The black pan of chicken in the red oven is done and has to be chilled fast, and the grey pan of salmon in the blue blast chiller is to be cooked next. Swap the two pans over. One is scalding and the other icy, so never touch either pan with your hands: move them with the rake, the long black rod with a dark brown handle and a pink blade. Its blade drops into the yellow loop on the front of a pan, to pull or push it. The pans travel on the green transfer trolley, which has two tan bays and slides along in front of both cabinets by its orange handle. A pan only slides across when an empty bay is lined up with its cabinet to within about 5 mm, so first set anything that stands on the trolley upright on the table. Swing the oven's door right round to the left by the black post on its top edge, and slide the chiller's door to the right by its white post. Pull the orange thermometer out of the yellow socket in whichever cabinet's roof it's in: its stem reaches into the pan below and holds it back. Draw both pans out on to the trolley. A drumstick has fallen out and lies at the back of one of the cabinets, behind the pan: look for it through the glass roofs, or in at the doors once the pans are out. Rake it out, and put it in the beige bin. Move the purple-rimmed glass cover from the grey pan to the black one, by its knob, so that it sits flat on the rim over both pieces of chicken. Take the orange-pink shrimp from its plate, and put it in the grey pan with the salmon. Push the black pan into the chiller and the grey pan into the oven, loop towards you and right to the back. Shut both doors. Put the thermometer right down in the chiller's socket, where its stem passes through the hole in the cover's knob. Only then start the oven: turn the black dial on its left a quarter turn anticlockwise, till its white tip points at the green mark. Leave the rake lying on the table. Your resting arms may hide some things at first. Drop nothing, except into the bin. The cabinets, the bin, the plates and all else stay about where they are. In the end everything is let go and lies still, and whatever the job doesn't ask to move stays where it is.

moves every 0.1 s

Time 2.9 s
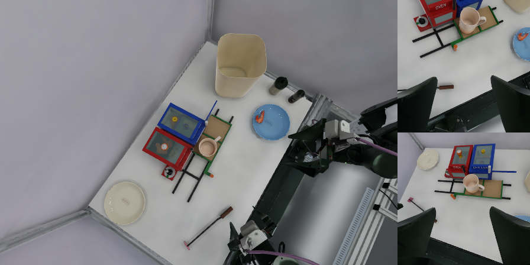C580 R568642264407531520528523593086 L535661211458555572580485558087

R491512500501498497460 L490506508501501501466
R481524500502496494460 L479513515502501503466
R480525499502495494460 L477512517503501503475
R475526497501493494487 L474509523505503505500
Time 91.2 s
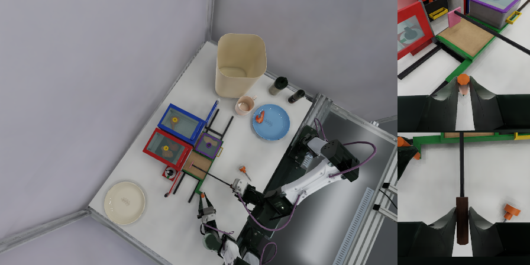C580 R541727226431564532547506588018 L504732218476515596597500524016

R538515498505502495490 L501502500
R537514500505502495490 L501502500
R529513504505502496490 L501502499
R526512506505502496490 L501502499
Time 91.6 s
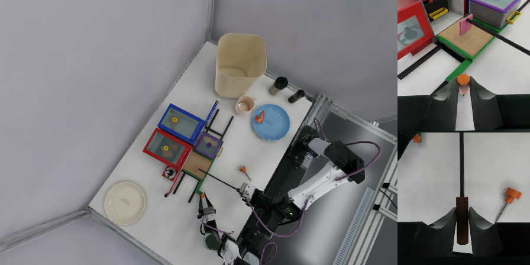C580 R548727222431565532547507588018 L504732218476515596597500524016

R523512507506502496490 L501502499
R523512506506502495490
R521512507506502495490
R519511506506501495490
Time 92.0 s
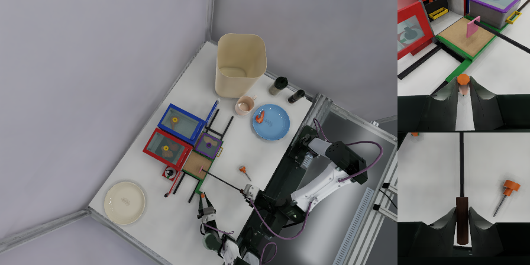C580 R552727221432565533548506588018 L504732218476515596597500524016

R516510506506501496490
R515509503505500497490 L501502500
R515508501505499497490 L501502500
R514507501505499497490
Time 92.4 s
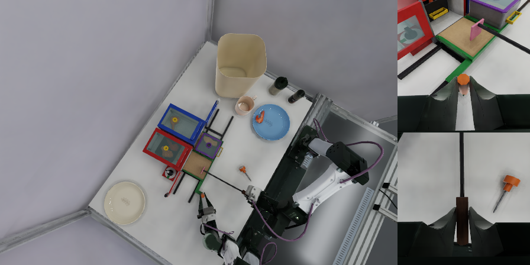C580 R554727219432565532547506588018 L504732218476515596597500524016

R512507504505500497490 L501502499
R510507506505500497490
R508507507505501497490 L501502499
R508507507505500497490 L501502500
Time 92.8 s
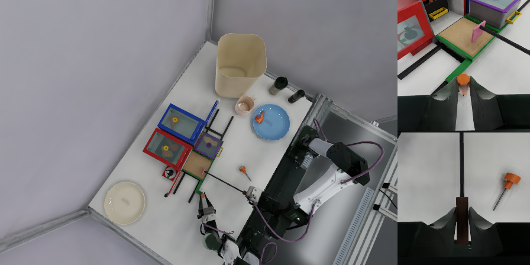C580 R555727219432566532547506588018 L504732218476515596597500524016

R508507507505500497490
R508507507505500497490 L501502500
R507507506505500498490 L501502499
R506506505504500498490 L501502499
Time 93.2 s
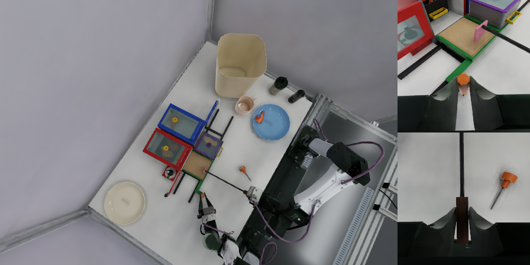C580 R556728220432565533547503588018 L504732218476515596597500524016

R504506504503500498490 L501502499
R502506504 L501502500
R501506503 L501502499
R500505502 L501502499
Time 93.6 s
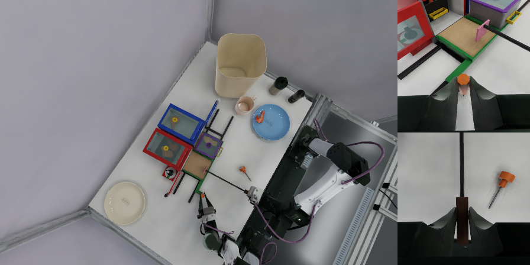C580 R557728220433565534547502588018 L504732218476515596597500524016

R500505502 L501502500
R500505502
R500505502
R500504502 L501502500
R500503501 L501502499
R500503500 L501502499
R500503499
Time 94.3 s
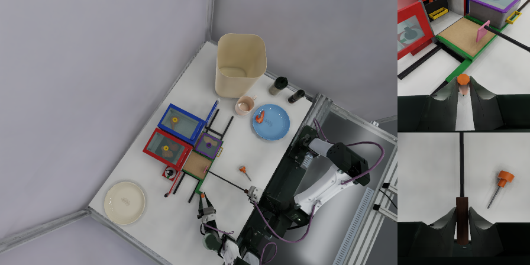C580 R557728221433566535547501588018 L504732218476515596597500524016

R500502499 L501502500
L501502500
L501502500
L501502499
L501502499
R487496503500498500490 L501502500
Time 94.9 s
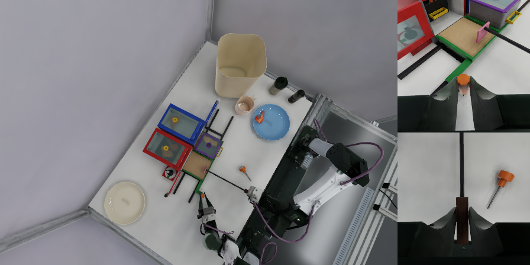C580 R557729221433566535547500588018 L504732218476515596597500524016

R474494508500497500490 L501502500
R464491513500496500490 L501502500
R457489517
R457488516498497500490
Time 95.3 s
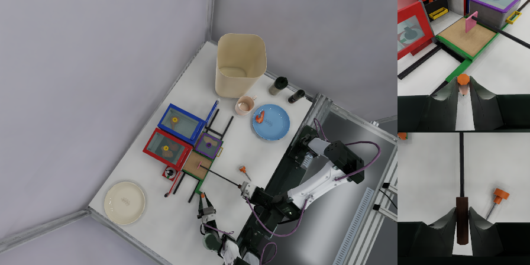C580 R549728227433565537547498588018 L504732218476515596597500524016

R459487510497497500490 L501502499
R468488502496496500490 L501502499
R471489500496496500490
R475491500496496500490
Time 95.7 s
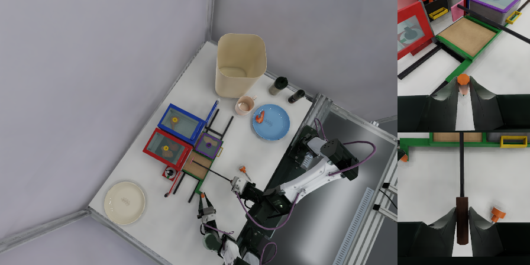C580 R540726232433565537546497588018 L504732218476515596597500524016

R475491501496497500490 L501502500
R476491501495498501490 L501502500
R481491497495498501490 L501502499
R484491496495498501490
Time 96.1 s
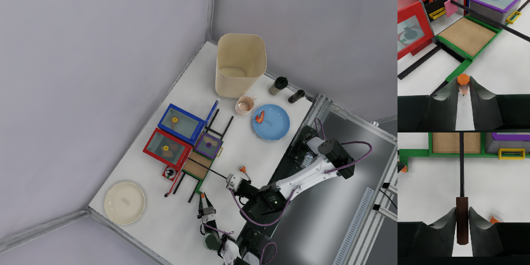C580 R536725235434565538547496588018 L504732218476515596597500524016

R485491494495498502490 L501502500
R484492496495499502490
R483492498494500502490
R483492498494500502490 L501502499
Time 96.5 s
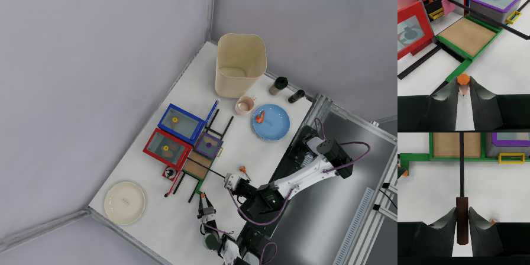C580 R534725235434565538547496588018 L504732218476515596597500524016

R483491498494500502490 L501502500
R486491495494499502490 L501502500
R488492493495499502490 L501502499
R490493492495498502490 L501502500
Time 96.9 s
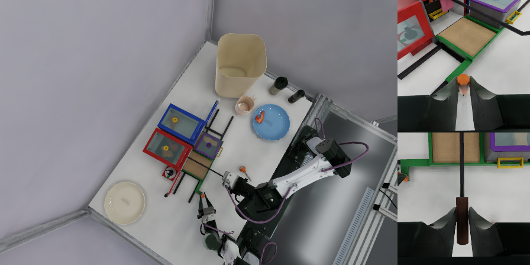C580 R532724237434565539548497588018 L504732218476515596597500524016

R491493492495498502490 L501502500
R492493493495498502490
R492493493495499502490 L501502500
R492493493495499502490 L501502499
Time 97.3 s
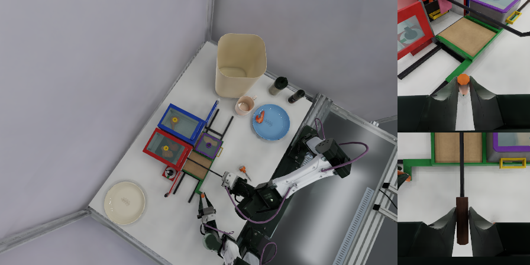C580 R531724236434565537547498588018 L504732218476515596597500524016

R493494495496499502490
R496497497 L501502500
L501502500
L501502500
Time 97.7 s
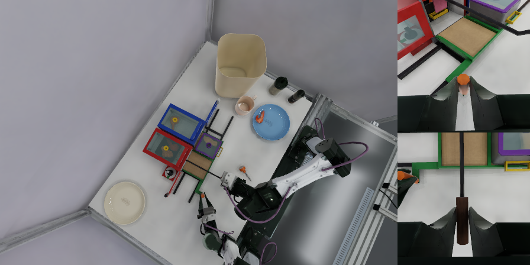C580 R529723235433565534547502588018 L504732218476515596597500524016

L501502499
L501502500
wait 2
L501502500
L501502500
L501502500
hold
R496500503 L501502499
R493500505 L501502500
R492500505 L501502500
R490500505
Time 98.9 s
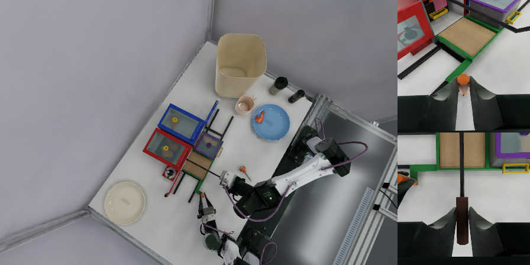C580 R528722236433565535547501588018 L504732218476515596597500524016

R489500502 L501502500
R488500501 L501502499
R489500500 L501502500
R492503500 L501502500
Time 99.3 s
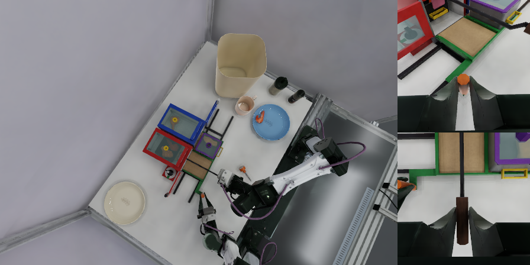C580 R526722238433565535547501588018 L504732218476515596597500524016

R493505500 L501502499
R495506500
R496506499 L501502500
R497506500 L501502500
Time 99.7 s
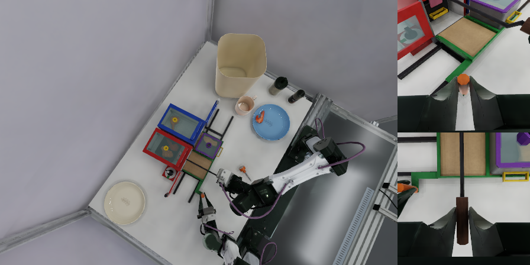C580 R525722238432565535547502588018 L504732218476515596597500524016

R499507500
R499507500 L501502500
R500507500 L501502500
R500507500 L501502500
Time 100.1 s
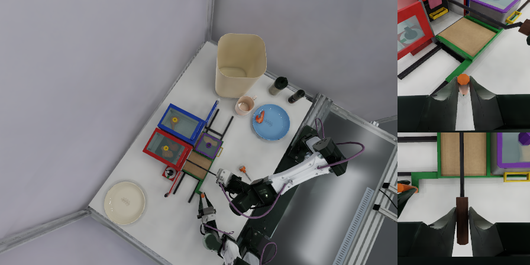C580 R525723238432565534547502588018 L504732218476515596597500524016

R500505500 L501502499
R501503500 L501502500
L501502500
L501502500
L501502500
L501502500
L501502500
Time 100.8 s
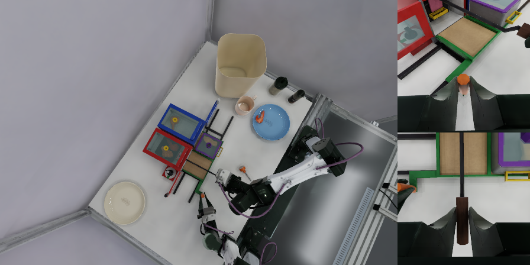C580 R525724238433566534547501589018 L504732218476515596597500524016

L501502500
L501502499
R500503500501501499490
R500506500 L501502500
R500510501502501498490 L501502500
R500512501502500497490
R500509501
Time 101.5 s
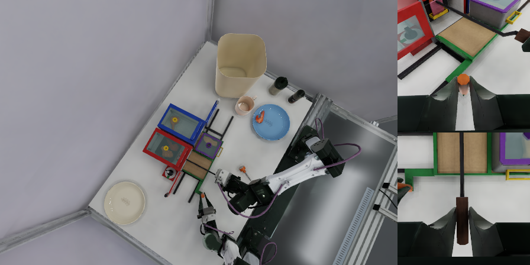C580 R525727238434567535547499588018 L504732218476515596597500524016

R500505500 L501502500
R500501501 L501502500
R503501499500501500490 L501502500
R505501497 L501502500
R506501496 L501502500
R507500494 L501502500
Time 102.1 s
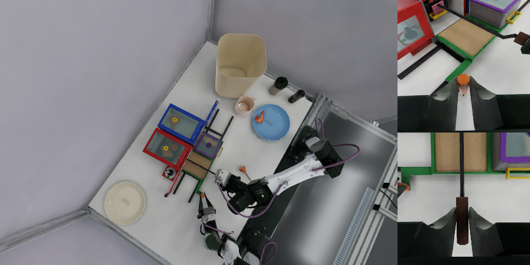C580 R525728238435567536547498588018 L504732218476515596597500524016

R508499493
R508499493
R508499494 L501502500
R507498495
